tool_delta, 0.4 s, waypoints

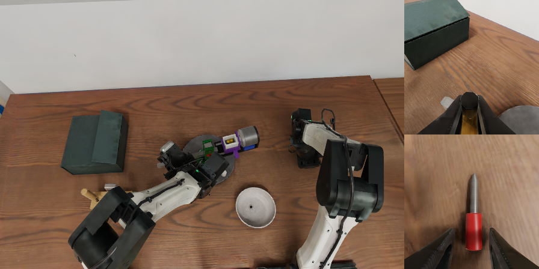R 391 798 327, 52 85 -4, -9 1 -100, 36. L -115 709 305, -60 43 67, 72 -7 69, 15. Camera 819, -1 88 48, 100 1 0

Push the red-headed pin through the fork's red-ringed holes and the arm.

R498503502500500499499 L505498499500502499485
